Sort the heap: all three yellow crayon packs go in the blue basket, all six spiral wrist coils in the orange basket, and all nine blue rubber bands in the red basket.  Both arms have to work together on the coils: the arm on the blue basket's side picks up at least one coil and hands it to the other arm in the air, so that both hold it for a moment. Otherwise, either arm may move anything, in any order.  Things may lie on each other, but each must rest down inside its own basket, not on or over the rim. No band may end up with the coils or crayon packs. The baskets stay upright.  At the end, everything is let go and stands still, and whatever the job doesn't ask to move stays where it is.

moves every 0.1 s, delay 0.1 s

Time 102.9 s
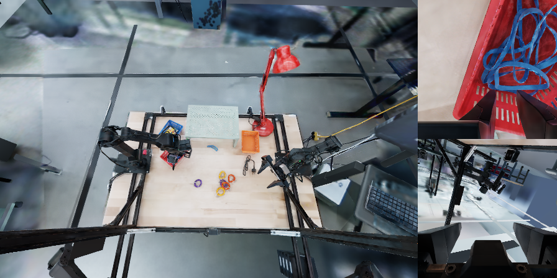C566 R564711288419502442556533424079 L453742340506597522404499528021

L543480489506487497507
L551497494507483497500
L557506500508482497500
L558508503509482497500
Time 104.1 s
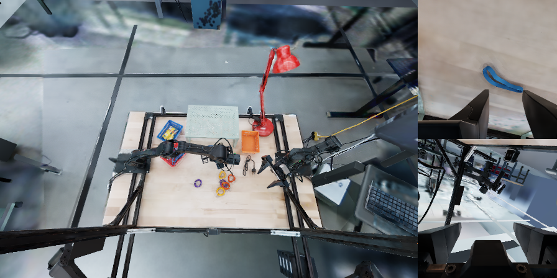C566 R564711288419502442556533424079 L509745339495587549405511470028

hold
hold
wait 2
L501509508
L503519516
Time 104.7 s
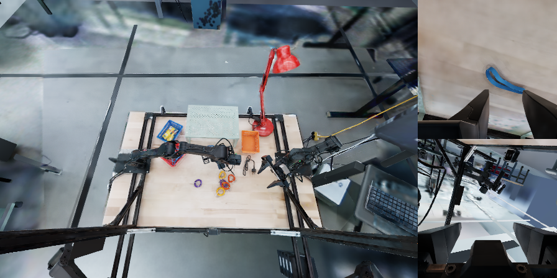C566 R564711288419502442556533424079 L509746339495587550405511471028

L503523520501499501500
L503522519
L503518514
L501516511
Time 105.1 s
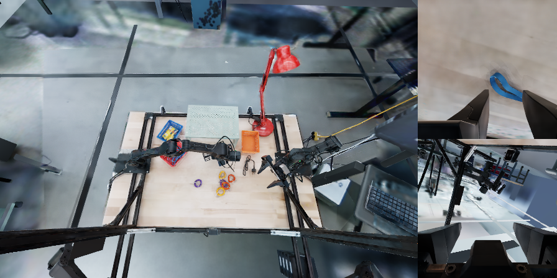C566 R564711288419502442556533424079 L510755347494586550405510470028

L501514509
L500514508
L500508505
L500503501
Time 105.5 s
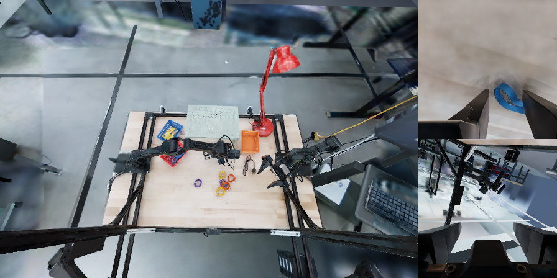C566 R564711288419502442556533424079 L510759350494586550405510470028

L500501500500500501472
L500501500500500501472
L500501500500500500484
L500500500500500500494
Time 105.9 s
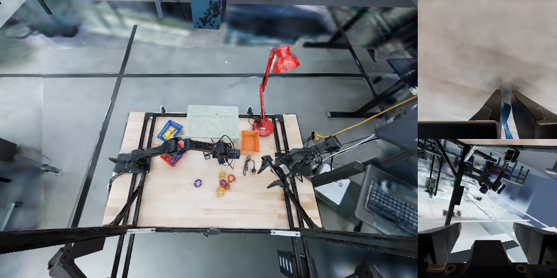C566 R564711288419502442556533424079 L510759350493586550405510470008

L500500500500500500494
L500500500500500500494
L499490493
L499479486499500499494
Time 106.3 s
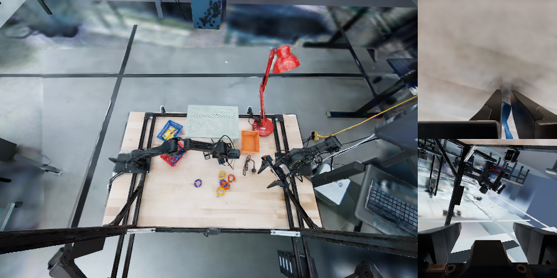C566 R564711288419502442556533424079 L510759350493586550405510470007

L497466476
L494459469500500498494
L495462472500500497494
L495469477500500497494
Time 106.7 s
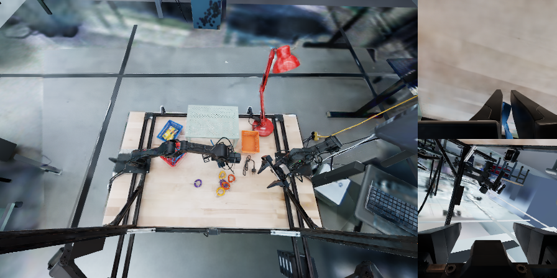C566 R564711288419502442556533424079 L509746340495587550405511471007

L498483490
L499494497
hold
hold
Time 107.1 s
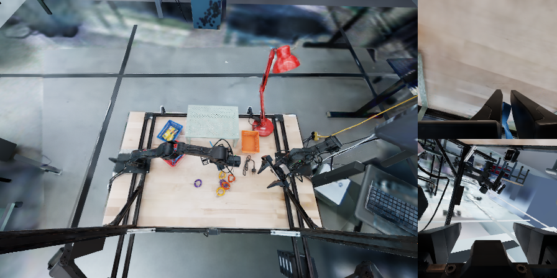C566 R564711288419502442556533424079 L508741336496587550405513470007

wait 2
L488499497498503500494
L475498494496507501494
L460498489493512503494
L452497486492515504494
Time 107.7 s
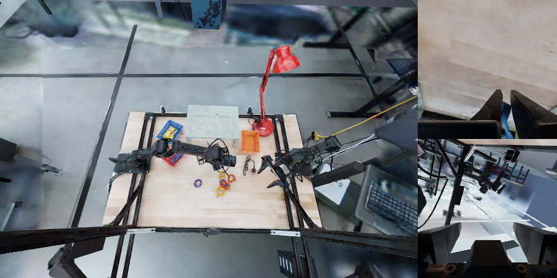C566 R564711288419502442556533424079 L499740334499589546403510477007

L446497485491516504494
L444496485491517503494
L442497486491518504494
L443497487490518504494
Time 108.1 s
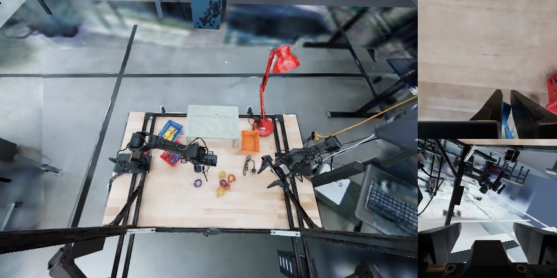C566 R564711288419502442556533424079 L476737328503594534400504500007

L442499493491517504494
L442500499491516503494
L443504506492516504494
L445506512492516504494
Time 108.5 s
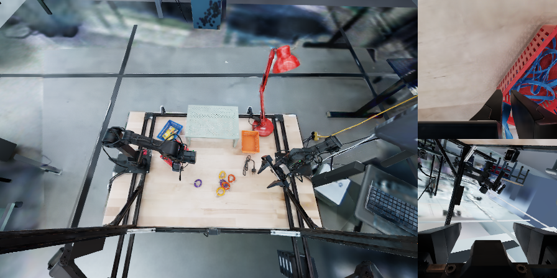C566 R564711288419502442556533424079 L456737327505597522402500519007

L463519509494511502494
L480531504497505501494
L493531501
L498526500
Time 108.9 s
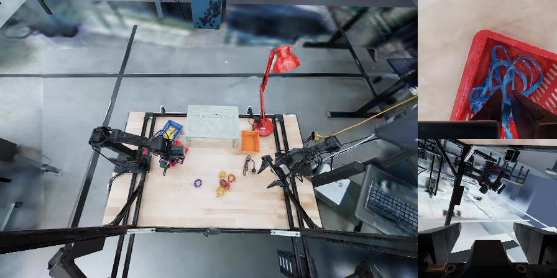C566 R564711288419502442556533424079 L442746330504599514405499532007

L501514500500500499514
L500506500
L500501500500500500505
L500500501500500500495
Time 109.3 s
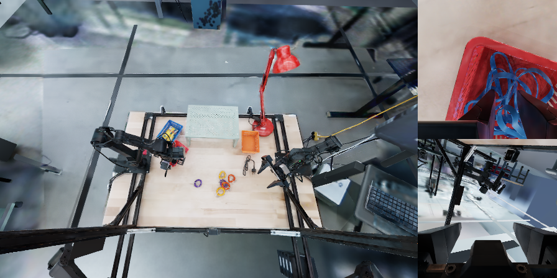C566 R564711288419502442556533424079 L442750330504599514405499532018

hold
hold
hold
hold
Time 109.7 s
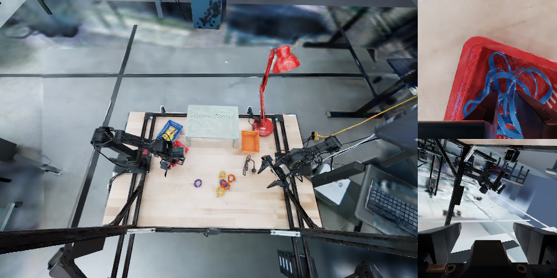C566 R564711288419502442556533424079 L442750331504599514405499532014

L500500500500500500506
L499500500500500500506
hold
hold
hold
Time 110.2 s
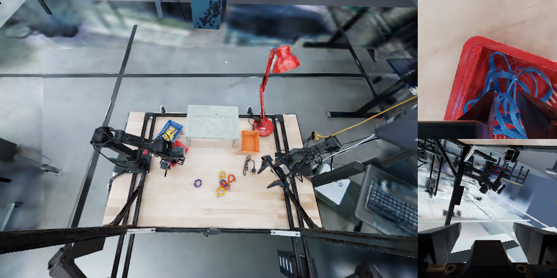C566 R564711288419502442556533424079 L442750331504599514405500532019

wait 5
L501484499
L502467498
L510467492499489500500
L515476487498478499500
L522486483497469498500
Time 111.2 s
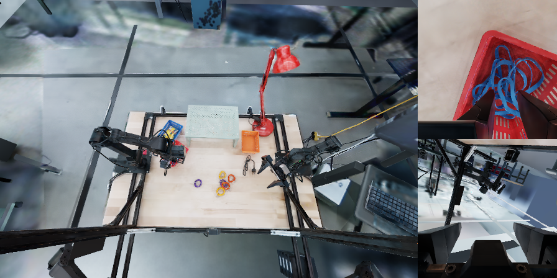C566 R564711288419502442556533424079 L445740329503599514403500524019

L524492481496466498500
L526495479496464498500
L527495478497463498500
L527495478497463498500
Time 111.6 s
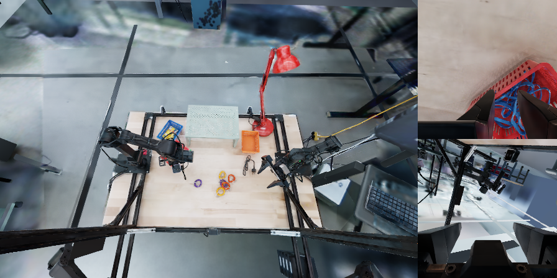C566 R564711288419502442556533424079 L456736320500599511405503470019

L528495478496464498500
L527495479496464498500
L528495478496463498500
L527495478496463499500
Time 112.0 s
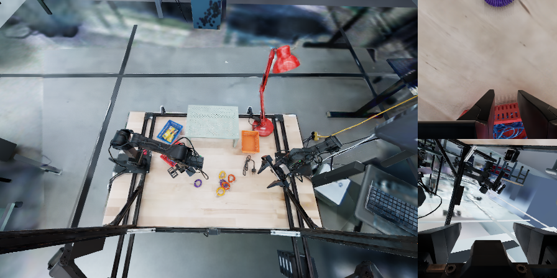C566 R564711288419502442556533424079 L466735312499600507427504432019

L528495478496463498500
L524497481497464498500
L520498484497464498500
L519507485497471499500
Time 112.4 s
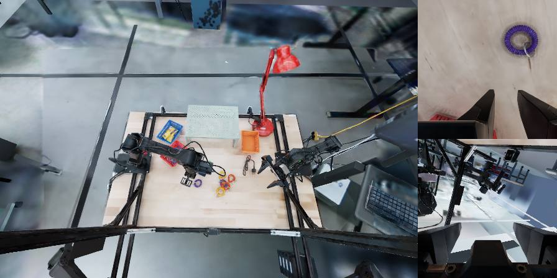C566 R564711288419502442556533424079 L477734304500600503470503405019

L520514484497479499500
L513526489499490500500
L507533495500496500500
L502523499
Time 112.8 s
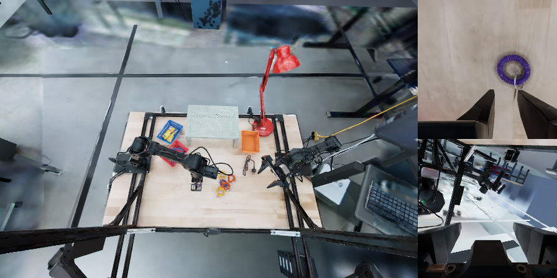C566 R564711288419502442556533424079 L483743299500600501495501400019

L501508500
hold
hold
hold
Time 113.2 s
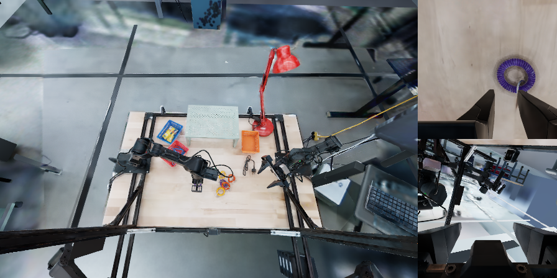C566 R564711288419502442556533424079 L483745299500600501495501400019

hold
L500513500500500499505
L500527501500500499505
L499529501
L499524501
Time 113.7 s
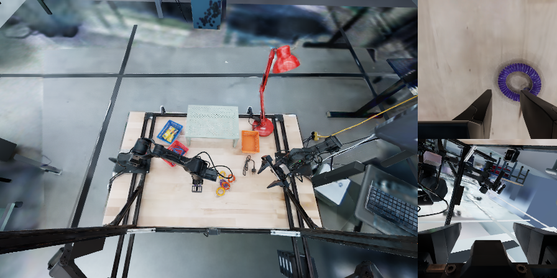C566 R564711288419502442556533424079 L483753300501600501496501400024

L499520500
L499520500
L500512500
L500505500
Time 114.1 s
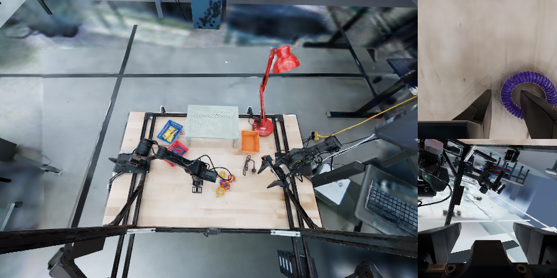C566 R564711288419502442556533424079 L483759300501600501496501400024

L500500500500500500477
L500501500500500501477
L500500500500500500488
L500501500500500500496
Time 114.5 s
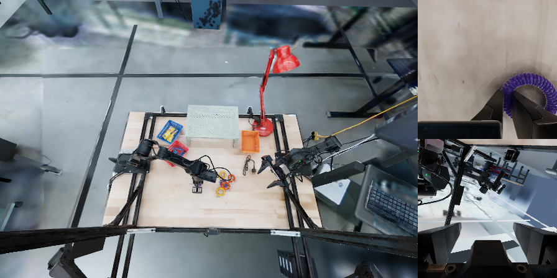C566 R564711288419502442556533424079 L483759300501600501496501400006

L499501500500500500496
hold
L500489500
L500478500
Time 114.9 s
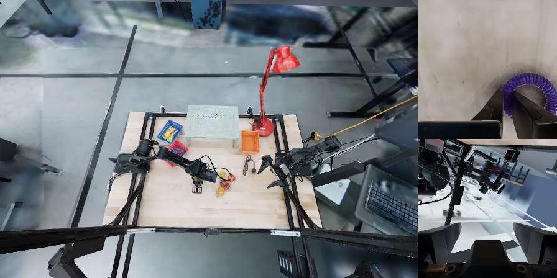C566 R564711288419502442556533424079 L483759300501600501496501400006

L500465500
L500459500
L500462500
L500469500
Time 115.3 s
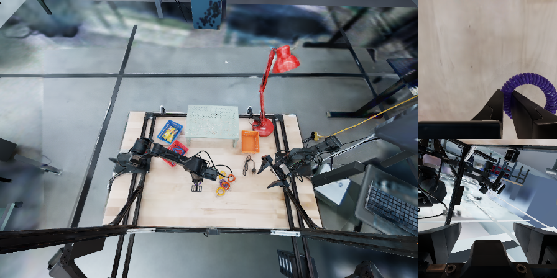C566 R564711288419502442556533424079 L483744300501600501496501400006

L500484500
L500493500
hold
hold
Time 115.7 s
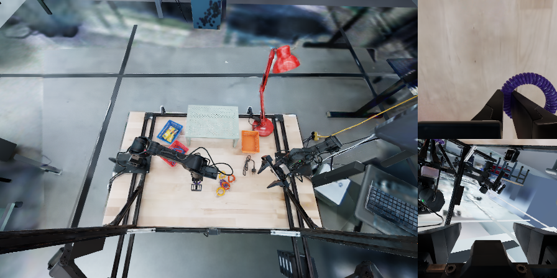C566 R564711288419502442556533424079 L483740300501600501496501400006

R486492501497505499460 L505497500500500493496
R471485501495511498460 L509494499499500485496
R455492502492517497460 L515490499499500476496
R467501502494513497476 L510493499499500483496
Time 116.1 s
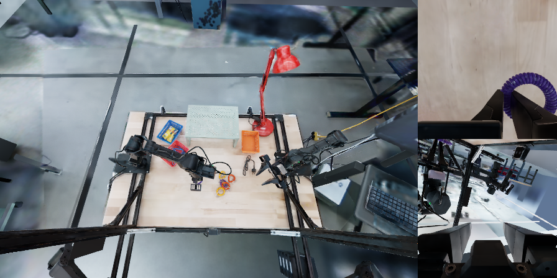C566 R554708289412503452546527416036 L486738300519598500495501400006

R463509503493514497489 L511491499499500480496
R473509501496510497500 L507494500500500487496
R460509503492516498500 L512491499499500480496
R446517503490520495500 L516487499499500473496
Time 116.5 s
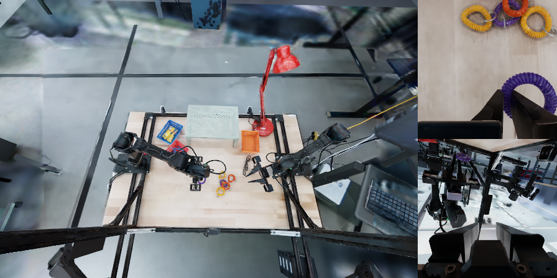C566 R541713289405505468532519407025 L489735300540592499495501400006

R438516504488524495500 L520484499498500466496
R440514504489523495500 L519483499499500467496
R454515503492518495500 L517484500499499467496
R465512503494514497500 L518483500498499466496
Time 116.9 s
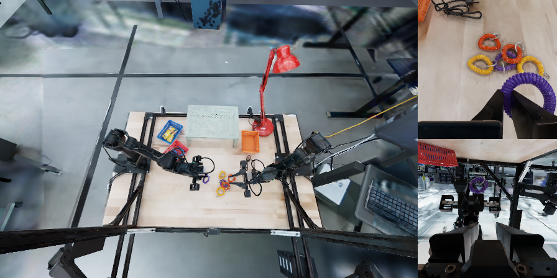C566 R518720292400509499502504400025 L497729299577563498496501400005

R483508501497507498500 L516484499498500468496
R494503500 L515484499499500469496
L511487499499500476496
L508491500499500482496
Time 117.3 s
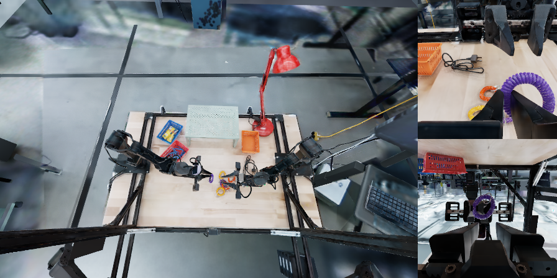C566 R514722292401511504496502400025 L503723299597525497496501400005

L505495500500500491496
L501498500
hold
hold
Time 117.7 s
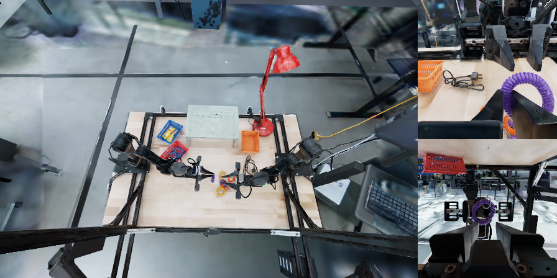C566 R514722292401511504496501400025 L503722299598519497496501400005

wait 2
R488500497
R476501496
R474500496
R478501498
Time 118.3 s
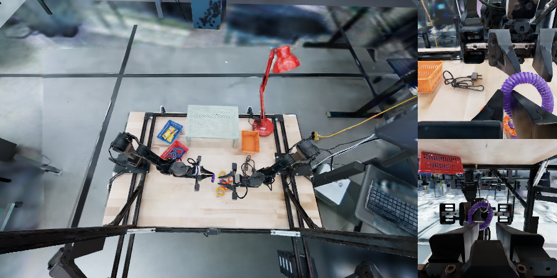C566 R508722291401511504496501400025 L503722299598519497496501400005

R481501500
R482501501
R490501501
R497500500
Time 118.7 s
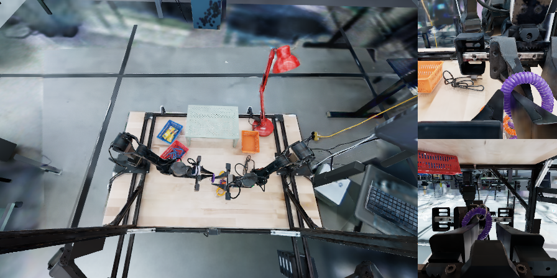C566 R500723291401511504496501400025 L503722299598519497496501400005

R500500499500500501475
R500501500500500501475
R500500500500500500487
R500500501500500499495
